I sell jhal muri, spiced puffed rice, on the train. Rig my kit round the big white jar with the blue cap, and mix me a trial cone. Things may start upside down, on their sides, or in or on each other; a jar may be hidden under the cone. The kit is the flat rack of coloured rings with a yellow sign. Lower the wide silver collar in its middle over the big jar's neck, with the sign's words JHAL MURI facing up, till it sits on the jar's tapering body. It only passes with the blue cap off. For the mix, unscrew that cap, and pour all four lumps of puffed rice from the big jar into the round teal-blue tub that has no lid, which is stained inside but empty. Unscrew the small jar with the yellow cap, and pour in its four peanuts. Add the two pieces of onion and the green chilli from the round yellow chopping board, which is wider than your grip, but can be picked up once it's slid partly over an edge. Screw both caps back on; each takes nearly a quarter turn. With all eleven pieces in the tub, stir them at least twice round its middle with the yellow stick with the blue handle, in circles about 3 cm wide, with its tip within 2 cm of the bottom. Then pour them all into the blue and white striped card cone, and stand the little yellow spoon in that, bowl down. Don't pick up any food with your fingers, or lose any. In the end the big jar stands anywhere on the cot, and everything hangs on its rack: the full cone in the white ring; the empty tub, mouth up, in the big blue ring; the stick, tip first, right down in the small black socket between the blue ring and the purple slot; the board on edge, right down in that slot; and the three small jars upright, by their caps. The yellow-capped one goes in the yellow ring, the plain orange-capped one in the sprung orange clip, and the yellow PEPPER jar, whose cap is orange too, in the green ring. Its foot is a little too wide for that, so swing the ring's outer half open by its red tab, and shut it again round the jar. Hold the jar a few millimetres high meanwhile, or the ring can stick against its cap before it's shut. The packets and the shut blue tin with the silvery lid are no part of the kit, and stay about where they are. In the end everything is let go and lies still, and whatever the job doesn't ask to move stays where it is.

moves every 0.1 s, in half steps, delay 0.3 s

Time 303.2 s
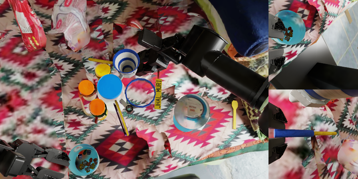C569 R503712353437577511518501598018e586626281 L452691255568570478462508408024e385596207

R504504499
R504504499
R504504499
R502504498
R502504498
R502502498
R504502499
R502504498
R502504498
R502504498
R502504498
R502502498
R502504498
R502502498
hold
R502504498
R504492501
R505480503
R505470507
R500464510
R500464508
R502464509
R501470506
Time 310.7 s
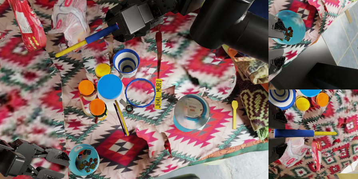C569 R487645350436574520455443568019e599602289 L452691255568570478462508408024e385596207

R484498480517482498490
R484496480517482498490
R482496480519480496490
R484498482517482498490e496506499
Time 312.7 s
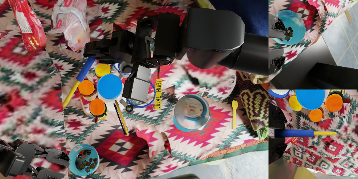C569 R475645327431569522428430494019e601601288 L452691255568570478462508408024e385596207

R492496472513486497490
R492496472515486499490e500506498
R492498474513486499490e500508498
R494500472511486498490
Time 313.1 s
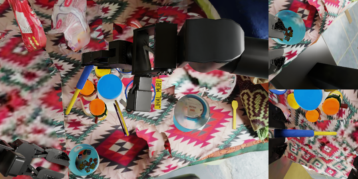C569 R474646323430568522428433482019e602600288 L452691255568570478462508408024e385596207

R492496472513486499490
R491496467515486499490
R493498468515486497490
R495498468513486497490
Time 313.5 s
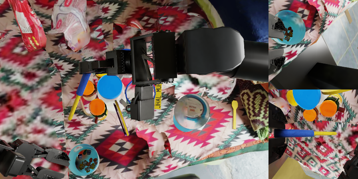C569 R472645317429567521430436467019e602601288 L452691255568570478462508408024e385596207

R494498470511486498490
R495496468513486499490
R497498469513488497490
R497498475509490498490
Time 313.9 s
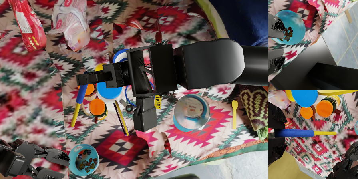C569 R471646312428566521432441456019e602601288 L452691255568570478462508408024e385596207

R497498477509490498490
R496496472511488498490
R495496466513488499490
R495496468513488499490
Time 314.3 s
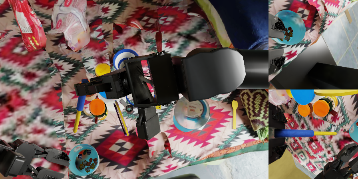C569 R470646306428566520436446446019e602600288 L452691255568570478462508408024e385596207

R496498470511488498490
R496498472511488498490
R495498468511488498490e496508499
R495498466511488498490e496510499
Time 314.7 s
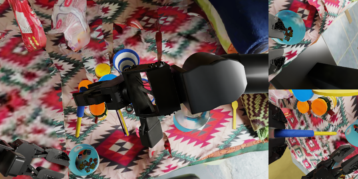C569 R470645300427565520440452436019e602600288 L452691255568570478462508408024e385596207

R495498466511488498490
R496496470511488498490
R496498470509488498490
R496498472511490498490
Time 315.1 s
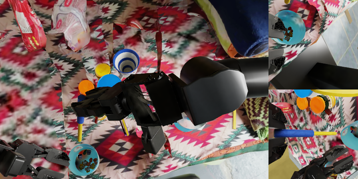C569 R469645295426565519444458429019e601601288 L452691255568570478462508408024e385596207

R496498474510490500490
R496498474508490500490
R497498477507490497490
R497496479507492497490
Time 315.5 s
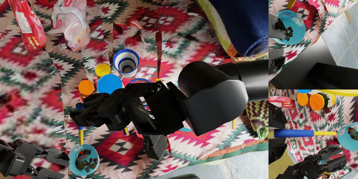C569 R468645290426564519450464421019e600601289 L452691255568570478462508408024e385596207

R497496485506494499490
R497498485506494499490
R499498485506494499490
R499498485504494499490
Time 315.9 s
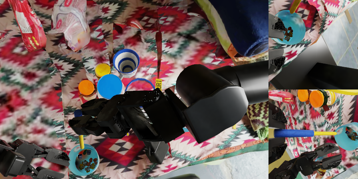C569 R468645286426564518453469417019e599601289 L452691255568570478462508408024e385596207

R499498487504496499490
R496498489504496501490
R497498487504494501490
R499498487504494499490
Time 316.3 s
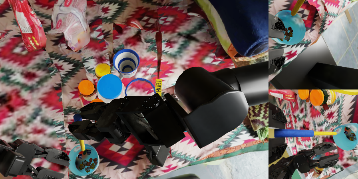C569 R468645284426565517456472415019e598600290 L452691255568570478462508408024e385596207

R499498487504496499490
R498496489504496499490
R499498487504496499490
R498498489506496501490e496508499
